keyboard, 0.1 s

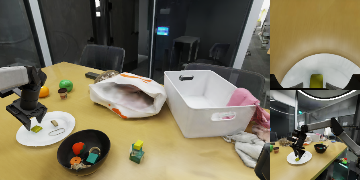R -420 446 527, -46 87 15, 34 2 94, 49. Camera 483, 1 46 89, 100 -1 0

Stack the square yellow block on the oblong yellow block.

> f2 x1
